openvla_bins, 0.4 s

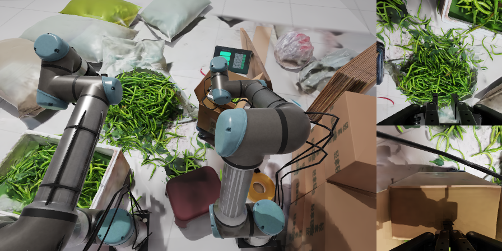R 172 -144 1154, 14 37 92, -86 -42 30, 1. L -370 -166 853, -2 13 99, -100 5 -3, 25. Camera 1228, 0 -57 -82

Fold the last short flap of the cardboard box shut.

128 127 127 128 128 128 1 128 128 128 128 128 128 70
